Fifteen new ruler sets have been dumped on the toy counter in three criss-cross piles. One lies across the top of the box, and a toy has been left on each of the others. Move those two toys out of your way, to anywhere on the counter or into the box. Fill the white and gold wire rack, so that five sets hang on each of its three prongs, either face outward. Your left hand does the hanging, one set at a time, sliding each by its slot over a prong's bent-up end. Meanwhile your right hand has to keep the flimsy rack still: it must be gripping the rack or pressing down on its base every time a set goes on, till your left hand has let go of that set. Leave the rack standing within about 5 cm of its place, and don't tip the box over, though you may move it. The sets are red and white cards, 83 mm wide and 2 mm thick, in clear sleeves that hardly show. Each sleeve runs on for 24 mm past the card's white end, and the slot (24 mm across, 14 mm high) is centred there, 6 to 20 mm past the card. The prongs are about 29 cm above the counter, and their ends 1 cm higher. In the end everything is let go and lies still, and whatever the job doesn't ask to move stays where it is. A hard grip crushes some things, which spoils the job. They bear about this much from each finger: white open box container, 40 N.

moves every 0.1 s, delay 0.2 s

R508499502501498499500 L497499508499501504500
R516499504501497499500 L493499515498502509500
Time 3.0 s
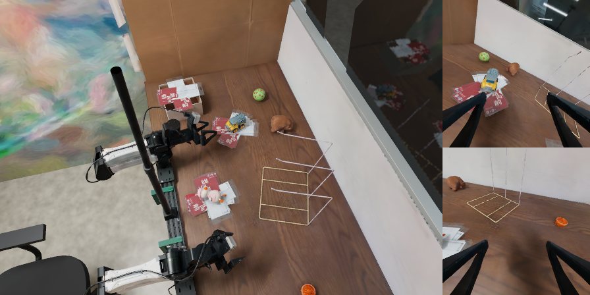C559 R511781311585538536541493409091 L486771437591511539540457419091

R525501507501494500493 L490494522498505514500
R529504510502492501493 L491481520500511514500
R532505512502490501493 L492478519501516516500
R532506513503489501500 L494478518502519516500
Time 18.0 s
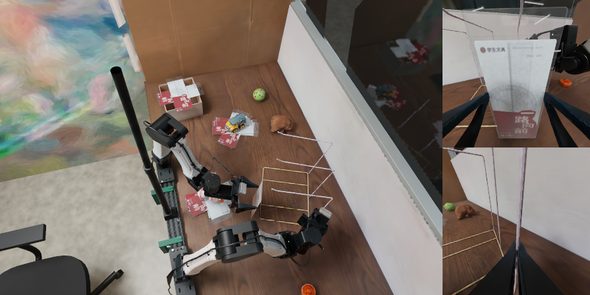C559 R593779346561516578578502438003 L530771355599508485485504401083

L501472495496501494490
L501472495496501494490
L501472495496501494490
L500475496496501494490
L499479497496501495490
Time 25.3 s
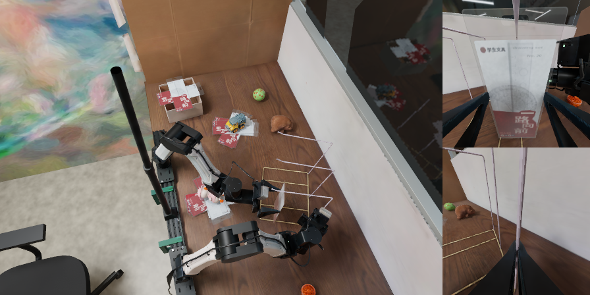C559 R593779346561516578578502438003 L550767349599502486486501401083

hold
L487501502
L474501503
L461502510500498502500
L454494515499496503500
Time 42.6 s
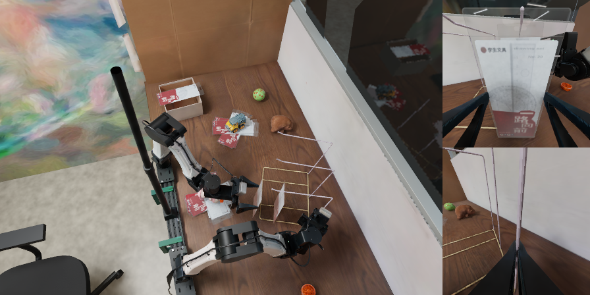C559 R593779346561516578578502438003 L530768354599506488487502401083

L505481493498502495490
L505482493498501496490
L505482494498501496490
L504485495499501497490
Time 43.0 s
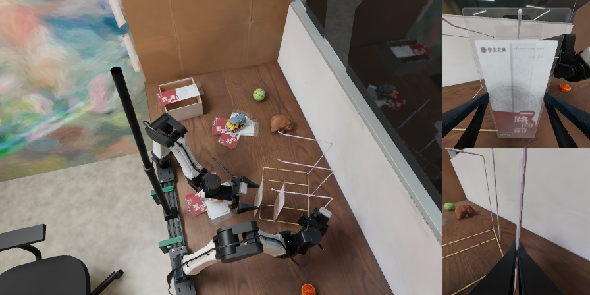C559 R593779346561516578578502438003 L531767353599505487487502401083

L502491497
L501494498
L500496500
L500497500
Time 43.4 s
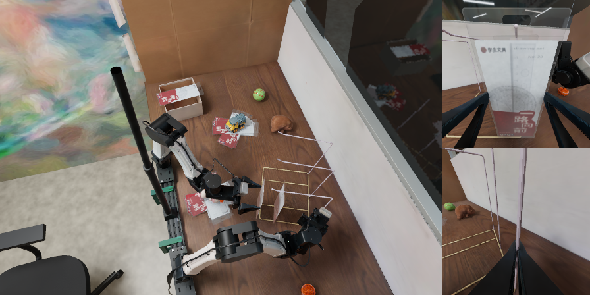C559 R593779346561516578578502438003 L532764352599502486486501401083

L500498501
L500497501
L500497501
L499497500
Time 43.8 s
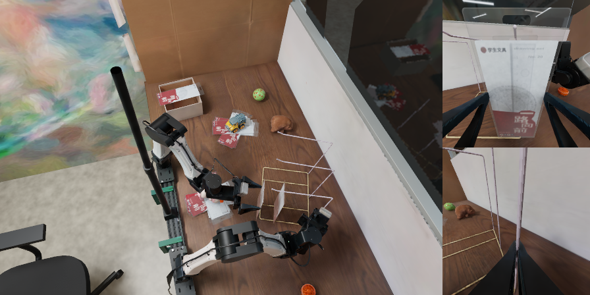C559 R593779346561516578578502438003 L532764352599502486486502401083

L499497500
L499497500
L499497500
L499497500
L503497500
L506497499
L508498499499500500490
L508501499
L509504499
L509507498500500502490
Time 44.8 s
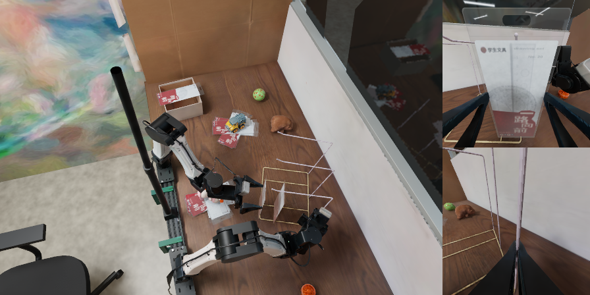C559 R593779346561516578578502438003 L534762352599501486486501401083

L507509498
L505512498
L503514498
L503514499
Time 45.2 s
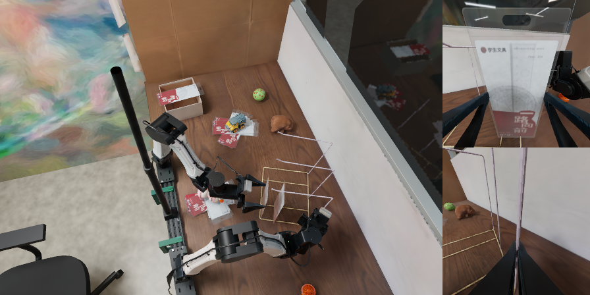C559 R593779346561516578578502438003 L535759352599500486486500401083

L503514499
L503514499
L503513498
L501509499
L501504500
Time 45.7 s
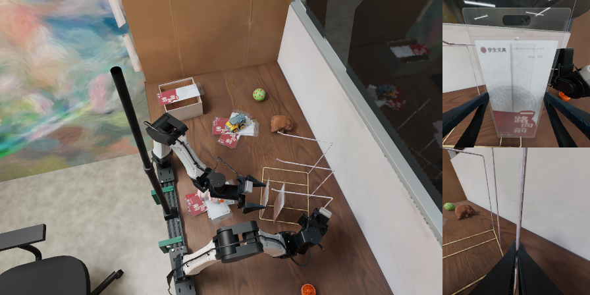C559 R593779346561516578578502438003 L536762351599502486486500401083

hold
hold
hold
hold
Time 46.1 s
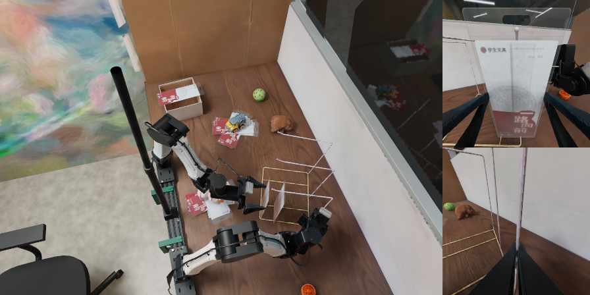C559 R593779346561516578578502438003 L536763351599503486486500401083

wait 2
L502500499
L504500499
L505500499
L505499500
L505500499
L506500499
L507503498
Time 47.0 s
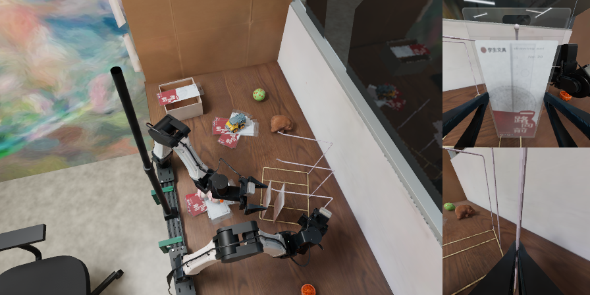C559 R593779346561516578578502438003 L538763351599502486486500401083

L508505498
L510508498
L512508498
L508504499
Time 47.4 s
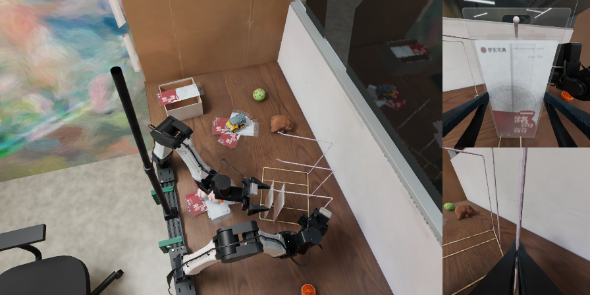C559 R593779346561516578578502438003 L541765350599503486486500401083

L508501498
L508499498
L509500498
L506499499
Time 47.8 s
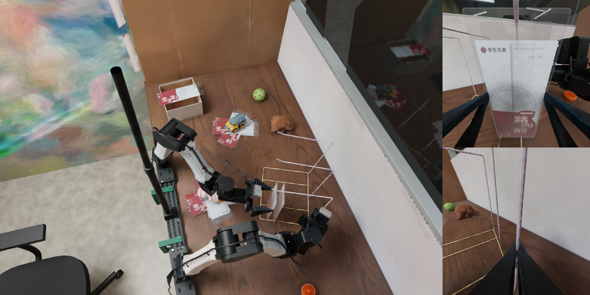C559 R593779346561516578578502438003 L544767350599503486486501401083

L505499499
L506499499
L508501499
L508501499
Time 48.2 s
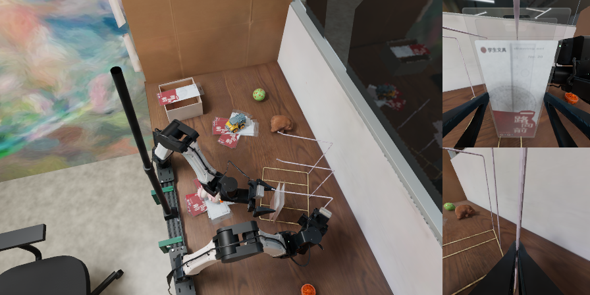C559 R593779346561516578578502438003 L546767350599503486486500401083

L505501499
L502500499
hold
hold
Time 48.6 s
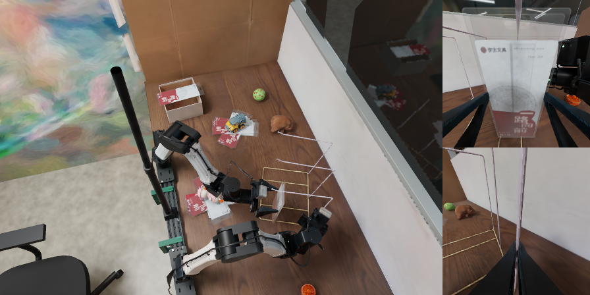C559 R593779346561516578578502438003 L548767350599502486486500401083

hold
L500500499500500500514
L500500499500500500509
L500501500500500500507
L499502500
